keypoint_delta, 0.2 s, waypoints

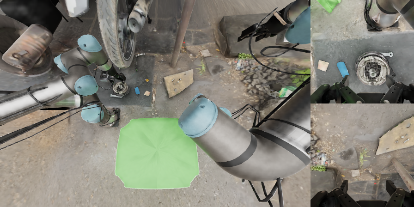R 486 331 470, 2 88 48, -100 2 0, 88. L -288 575 367, 0 100 0, -100 0 9, 87. Camera 744, -1 95 32, 100 1 0

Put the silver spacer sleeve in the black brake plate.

done
